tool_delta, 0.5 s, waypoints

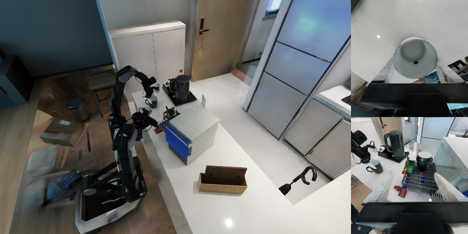R -135 803 827, 58 18 79, 80 0 -59, 101. L -221 974 1226, 27 96 -5, -18 0 -98, 91. Camera 1055, 0 70 71, 100 0 0

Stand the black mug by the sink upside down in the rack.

R500500500500500500501 L501501501500499501459
